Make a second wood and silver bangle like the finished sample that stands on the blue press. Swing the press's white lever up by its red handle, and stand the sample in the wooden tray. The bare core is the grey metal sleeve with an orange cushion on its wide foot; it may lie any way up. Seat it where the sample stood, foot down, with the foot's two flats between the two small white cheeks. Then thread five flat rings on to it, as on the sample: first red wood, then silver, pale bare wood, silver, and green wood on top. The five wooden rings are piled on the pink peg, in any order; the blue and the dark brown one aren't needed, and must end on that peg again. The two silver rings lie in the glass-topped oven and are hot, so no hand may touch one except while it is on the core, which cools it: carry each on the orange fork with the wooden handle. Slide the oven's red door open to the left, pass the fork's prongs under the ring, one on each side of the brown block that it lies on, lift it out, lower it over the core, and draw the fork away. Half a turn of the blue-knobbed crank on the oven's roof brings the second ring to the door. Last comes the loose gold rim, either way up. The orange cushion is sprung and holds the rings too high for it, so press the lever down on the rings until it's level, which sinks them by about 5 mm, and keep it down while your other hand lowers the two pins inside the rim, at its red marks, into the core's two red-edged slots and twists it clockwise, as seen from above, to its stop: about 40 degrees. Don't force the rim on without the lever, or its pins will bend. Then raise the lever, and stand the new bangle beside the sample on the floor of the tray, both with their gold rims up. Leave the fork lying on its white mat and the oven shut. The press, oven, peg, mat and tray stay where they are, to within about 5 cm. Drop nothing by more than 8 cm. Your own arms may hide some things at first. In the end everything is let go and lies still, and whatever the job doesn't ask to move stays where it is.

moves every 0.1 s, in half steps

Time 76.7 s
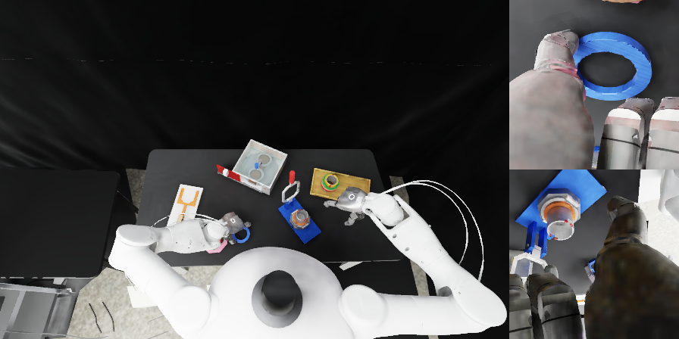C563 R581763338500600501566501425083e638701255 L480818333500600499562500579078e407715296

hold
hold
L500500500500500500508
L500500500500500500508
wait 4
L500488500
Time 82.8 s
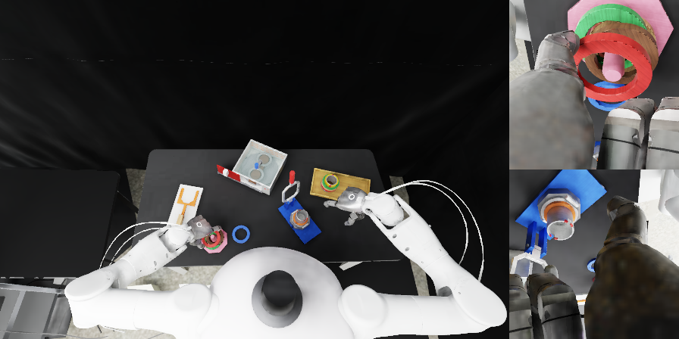C563 R581763338500600501566501425083e638701255 L448802324500600500562500578077e390707260

L497472500
L500476500
L500488500
hold
hold
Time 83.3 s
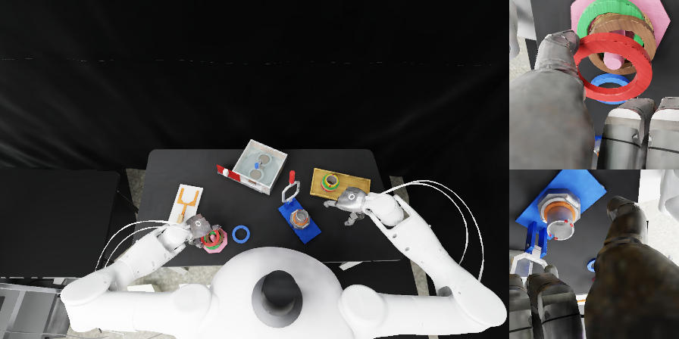C563 R581763338500600501566501425083e638701255 L448799324500600500562500579077e390706259

hold
L509498505500498497500e501504504
L533498520502498493500e503514520
L567496537501498489500e509528544
L598488551502498486500e516538566
L624482558502500483500e527540583
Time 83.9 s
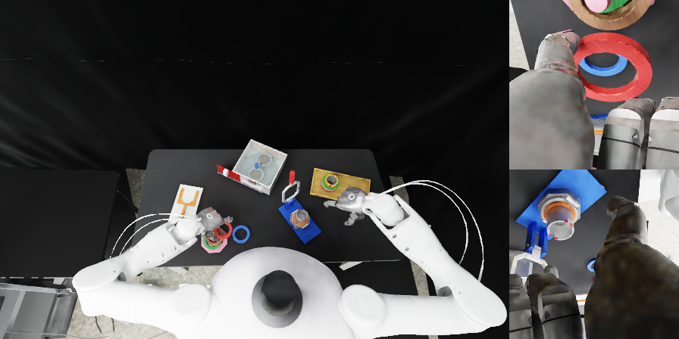C563 R581763338500600501566501425083e638701255 L465797333509600501560493580076e393711270

L642474559502504483500e539538599
L653466553500506487500e552530609
L659462541498508491500e567518615
L658458527499510496500e578504614
L649458513500512500500e587490605
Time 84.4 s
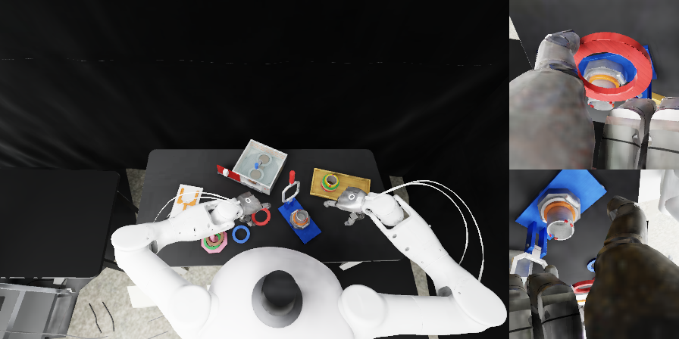C563 R581763338500600501566501425083e638701255 L506787344518598499564489576076e409716298

L637462500501514504500e592480596
L619466491503514508500e593472580
L600472485506512511500e586468565
L576480484504510512500e575470548
L552486485503508508500e556474530
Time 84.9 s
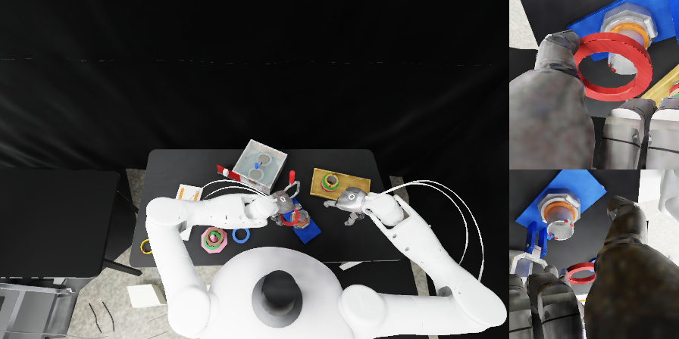C563 R581763338500600501566501425083e638701255 L533780342509600501572493569076e431709316

L529492492504504505500e532484515
L512498499e513496507
hold
hold
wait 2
L508508504498496501500e514500505
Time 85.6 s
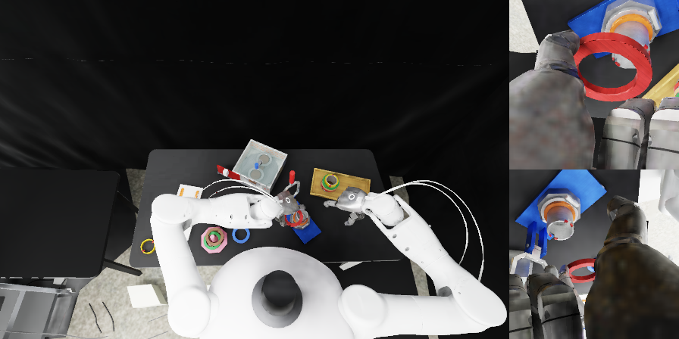C563 R581763338500600501566501425083e638701255 L536780341508600501572494569076e436708318

L526528518495486504500e545502516
L546544530495476506500e578506523
L555550531497472510500e596506522
L551544523497476510500e591504516
L535526516499484506500e561502506
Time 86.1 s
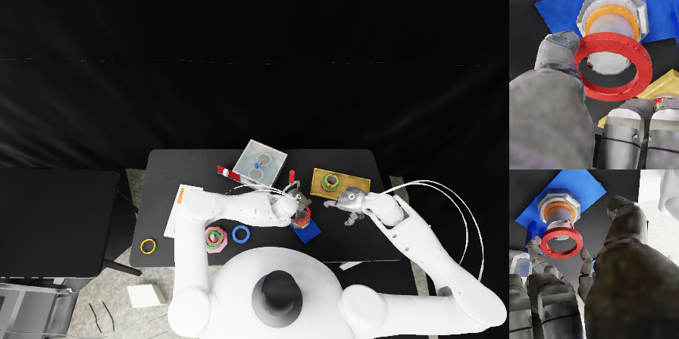C563 R581763338500600501566501425083e638701255 L546791349500600499556501583076e454709322

L515508506501494502500e524502502
hold
hold
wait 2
L500508497
L500514497500500503500
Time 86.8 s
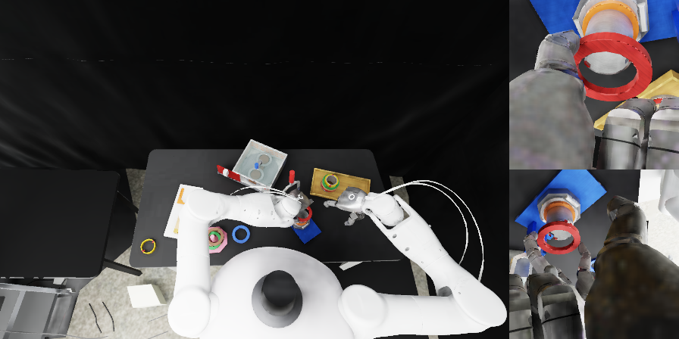C563 R581763338500600501566501425083e638701255 L547792349500600499554501584076e457709323

L502516496
L501516494497500502500
L500514497
L500510497
L500510497
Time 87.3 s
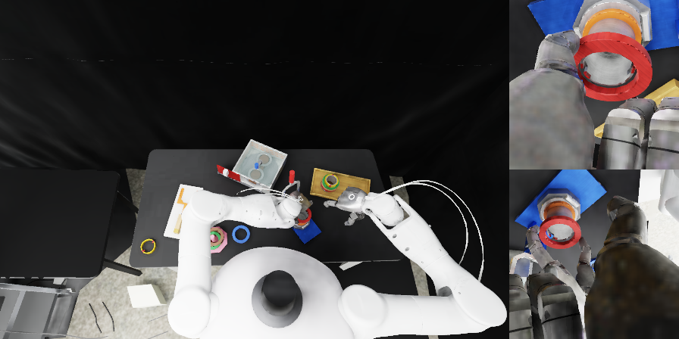C563 R581763338500600501566501425083e638701255 L547796349498600498554503584076e458711322

L500510500
L500518500
L502526499
L500528497
L500514497e496522495
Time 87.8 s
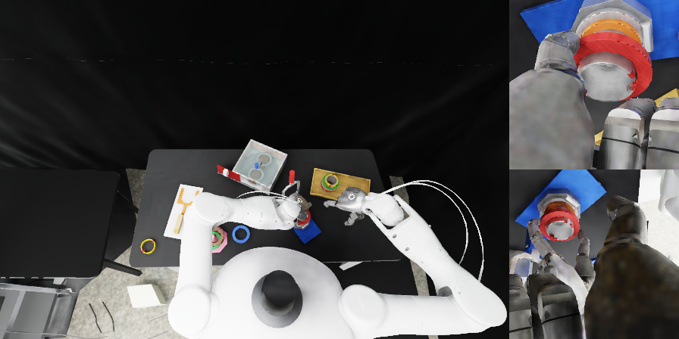C563 R581763338500600501566501425083e638701255 L548801348498600498554503584076e460714322

L502514499e496524495
L498526501
L500528500
L499516498
L499510498
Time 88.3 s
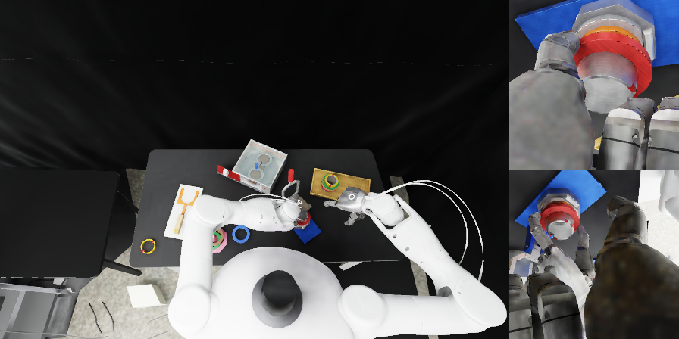C563 R581763338500600501566501425083e638701255 L548805348498600498554502584076e460718321

L500500500
L500500500
L500504503
hold
hold
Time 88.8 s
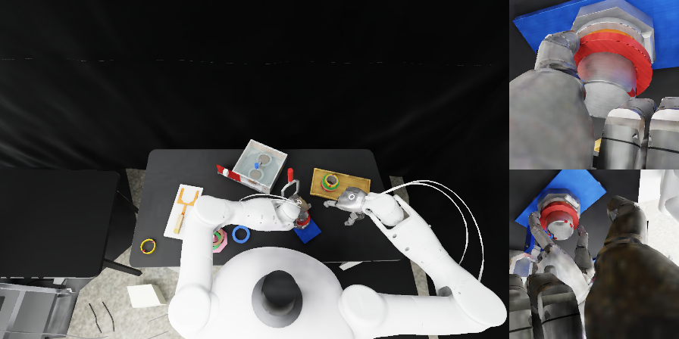C563 R581763338500600501566501425083e638701255 L548806349498600498554503584076e460719321

hold
L500500500500500500506
L500500500500500500506
hold
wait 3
L500500500500500500509
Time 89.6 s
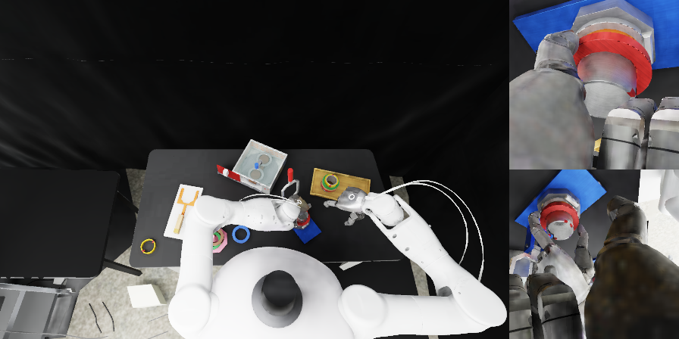C563 R581763338500600501566501425083e638701255 L548806349498600498554503584079e460719321

L500500500500500500509
hold
hold
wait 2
L500488500
L500476500
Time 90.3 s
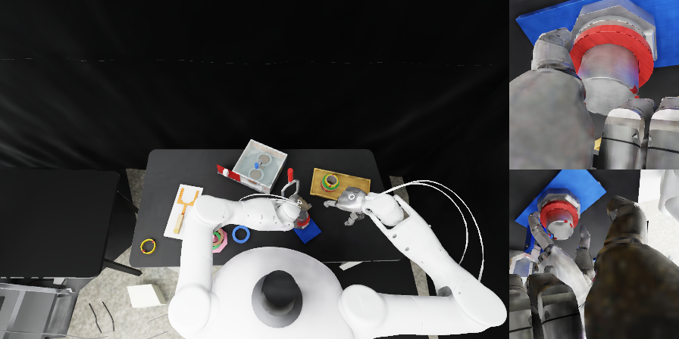C563 R581763338500600501566501425083e638701255 L548804348498600498555503584084e460718321

L498472501
L498472501
L498472501
L498480501
L497480500e487500500
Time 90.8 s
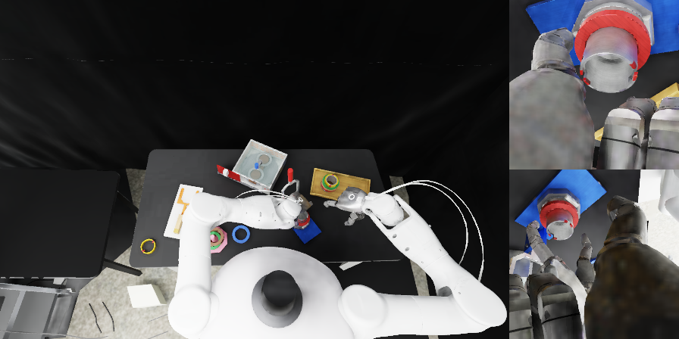C563 R581763338500600501566501425083e638701255 L548797348498600498555503584084e458714322

L495474496e484498499
L495474496
L496472498
L495472496
L496482498
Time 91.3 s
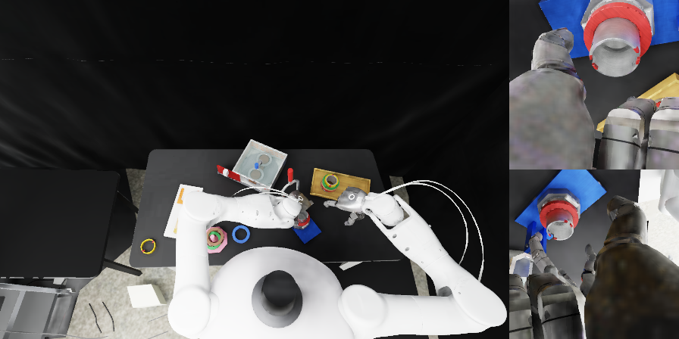C563 R581763338500600501566501425083e638701255 L547791347498600498554503584084e454712322

L494486495
L489482489
L486480488
L484480489
L486478488
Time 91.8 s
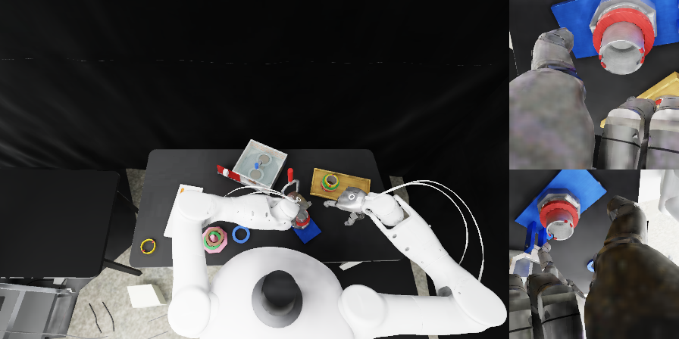C563 R581763338500600501566501425083e638701255 L544786344498600498555503584084e451709322

L489484493
L494494499e498482501
Le504486502
hold
hold
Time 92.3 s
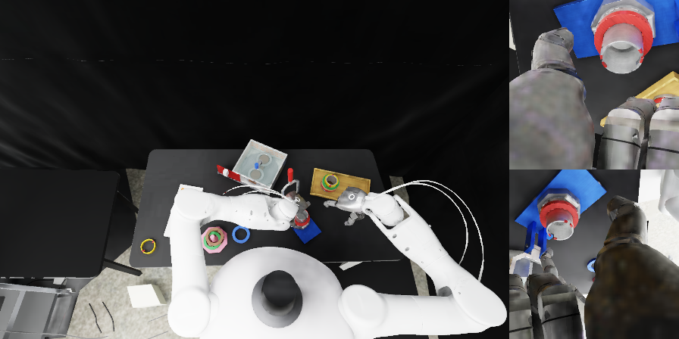C563 R581763338500600501566501425083e638701255 L543784343498600498554503584084e449707322

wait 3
L499502498e500498500
L491508495494498499500e497494500
L481516489489494499500e492490499
L470524488484490499500e489488499
L461528485482486499500e484482499
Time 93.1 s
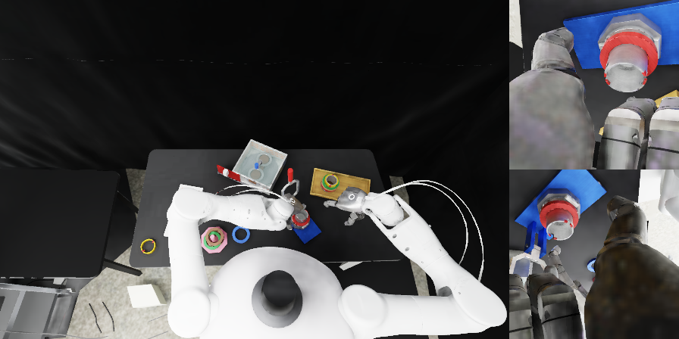C563 R581763338500600501566501425083e638701255 L538789340499599488549511586084e447704322

L451530485479482499500e480478498
L443532486476476498500e479476496
L436532489476470498500e476474496
L427530494478464497500e474470492
L419528500479458496500e471468492
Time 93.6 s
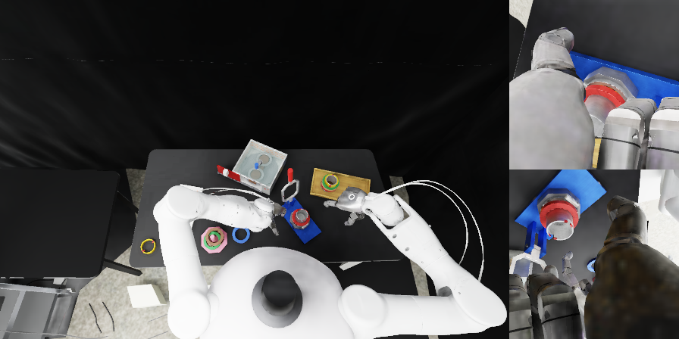C563 R581763338500600501566501425083e638701255 L520798337508594466524531592084e441697321

L415524508479454496500e471468489
L408522516482448496500e470466488
L399518523488442497500e469466486
L390514528492438499500e468466485
L382510531496436501500e468468482
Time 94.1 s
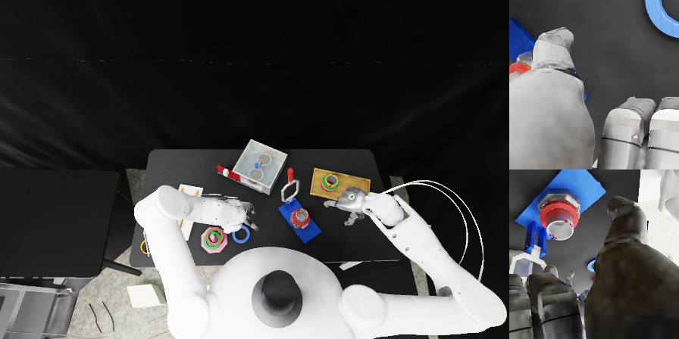C563 R581763338500600501566501425083e638701255 L492803341531588465475543587084e433688317

L375508531500436503500e470468481
L368506529503436508500e471470479
L363500526505436509500e470472478
L361496517507438509500e472474477
L362494509510442513500e476476478
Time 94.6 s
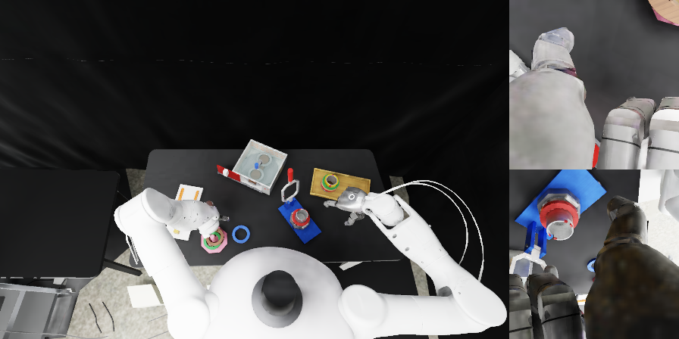C563 R581763338500600501566501425083e638701255 L456804347539592491427537558084e425681311

L366492500508446514500e478478479
L375490493508452514500e478482479
L389488488508458514500e481484482
L406488484505464514500e485486484
L426490484503472510500e487490487
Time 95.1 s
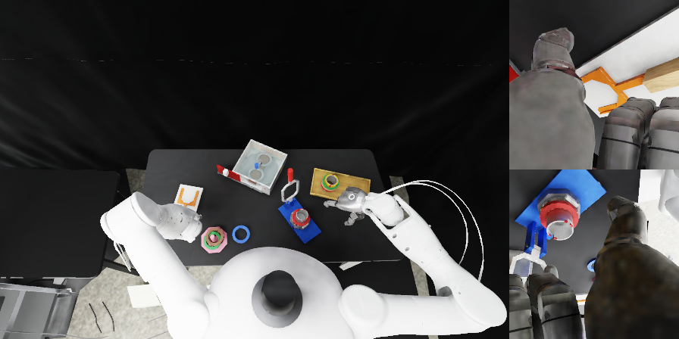C563 R581763338500600501566501425083e638701255 L426801344526596510406523525084e421677306

L445492485503480508500e490492490
L468494492502488506500e495496494
L488498497e499498498
hold
hold
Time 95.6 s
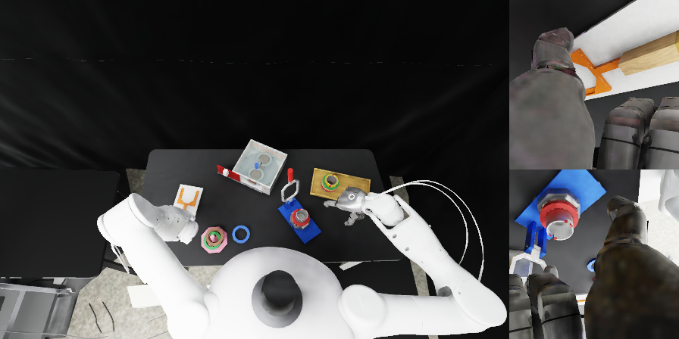C563 R581763338500600501566501425084e638701255 L420800342523597513404520518084e420676305

hold
hold
L491508505500500500490
L485516507500500500490
L488516501
L488516504500500500489
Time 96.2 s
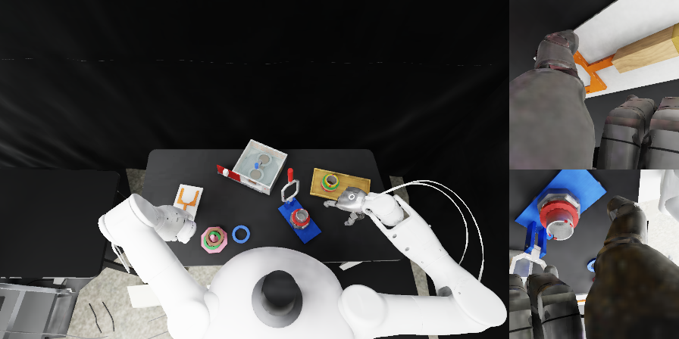C563 R581763338500600501566501425084e638701255 L417803343522597514404520518073e419678306

L485518507500500500489
L490514503
L488514504499500498490
L485518507499502498489
L488516504e509512511
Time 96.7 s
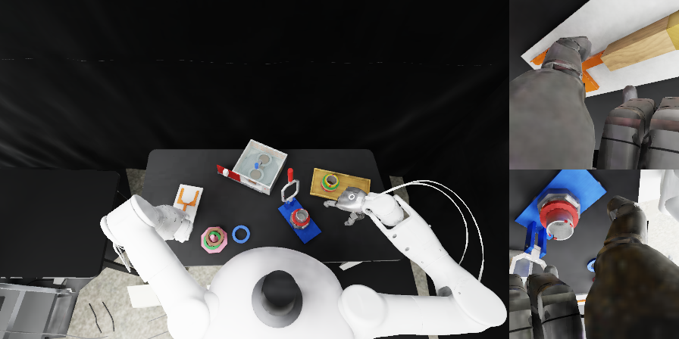C563 R581763338500600501566501425084e638701255 L413807345523596513404520518054e418682307

L494518502500500500490e510514513
L494524502500500500489
L496522501
L499522498500500500491
L500526500500500500490
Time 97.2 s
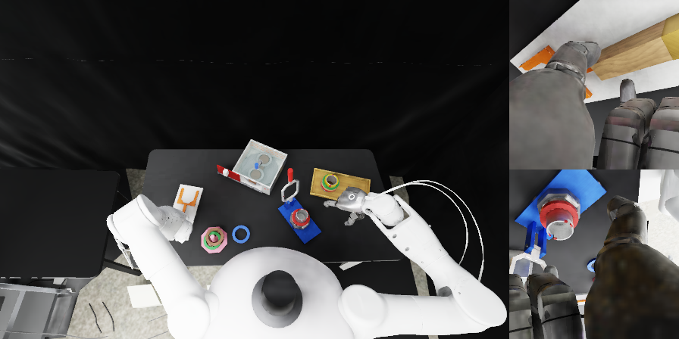C563 R581763338500600501566501425084e638701255 L412813346523596513404520518035e419687309

L499528498
L500516497
L502504499500500500492
L500500500500500500491
hold
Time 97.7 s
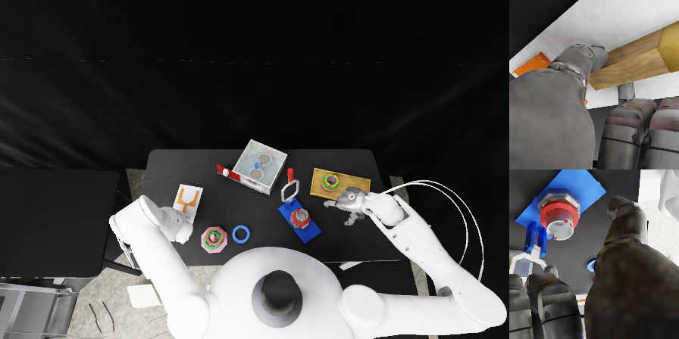C563 R581763338500600501566501425084e638701255 L412816346523596513404520518024e419690309

hold
hold
hold
L500502500500500500492
L500500500500500500492
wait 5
L500488500
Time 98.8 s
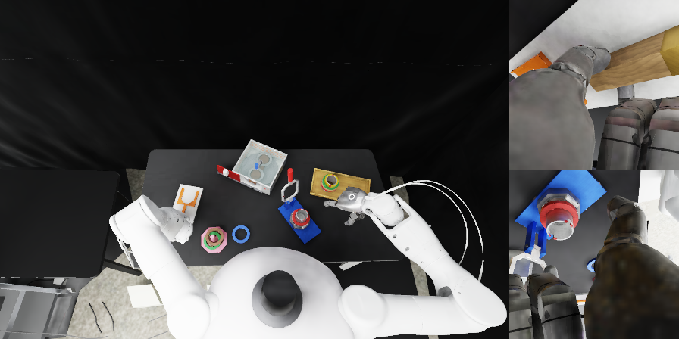C563 R581763338500600501566501425084e638701255 L412815345523597513404520518018e420689309

L500476500
L500472503e511472501
L498476501e512474503
L502474503
L501472502
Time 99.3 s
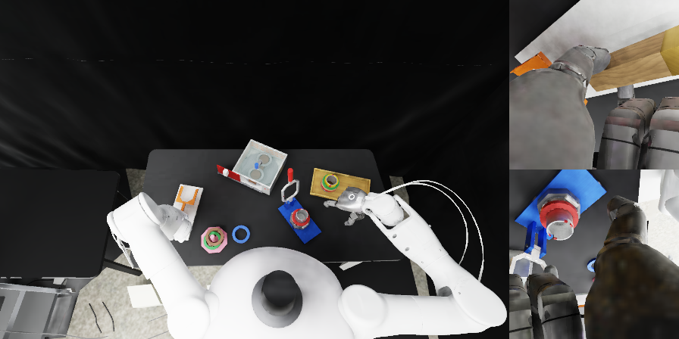C563 R581763338500600501566501425084e638701255 L412808345523596513404520518018e421683309

L500472503
L498476501
L498474501
L501472502
L501472502
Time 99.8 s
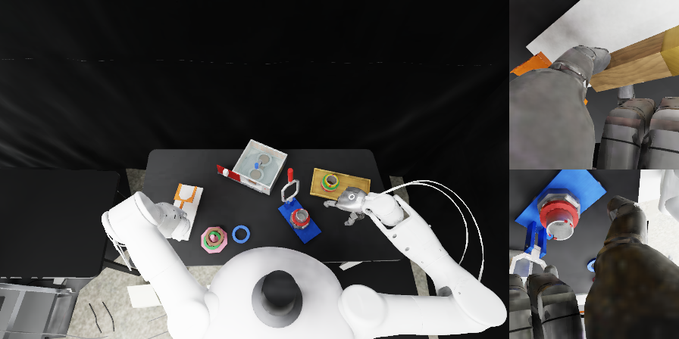C563 R581763338500600501566501425084e638701255 L412801345523596513404520518018e421676307

L498476501
L500474503
L501472502
L500472503
L498474501
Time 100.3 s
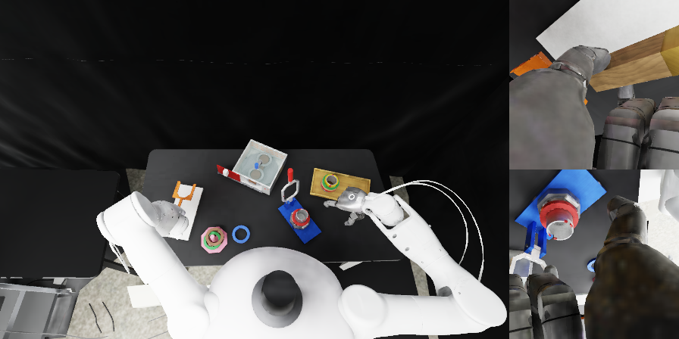C563 R581763338500600501566501425084e638701255 L412794345523596513404520518018e422670305

L500486500e511486501
Le509496505
hold
hold
hold
L519502511501504502500e513504510
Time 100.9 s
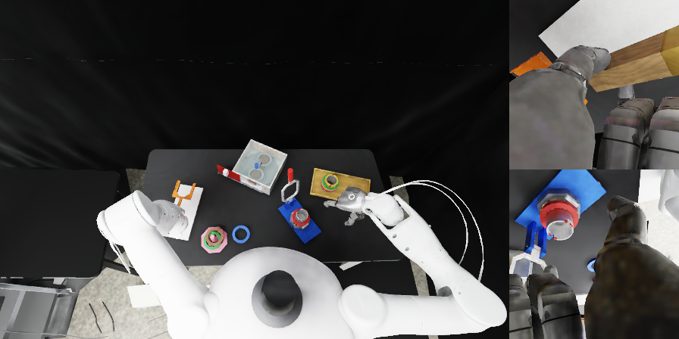C563 R581763338500600501566501425084e638701255 L413793346523597513404520519018e426669306

L574512536504514505500e545512536
L645526549502526506500e584528559
L701544534500534503500e609542565
L725554502499534498500e615554557
L703552471496528495500e602552540
